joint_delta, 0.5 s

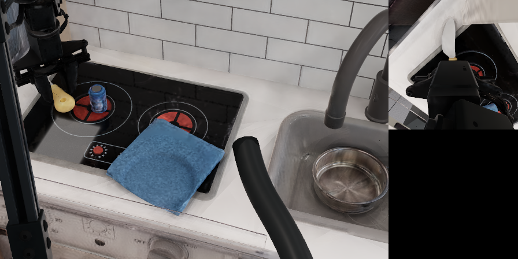R joints 28 29 3 4 58 -25, 332 175 35, -1 -1 -100, 77 -64 0, 20. Camera -187 -181 567, 67 22 -71, 31 -95 0

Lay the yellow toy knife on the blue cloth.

R501445490496552501483
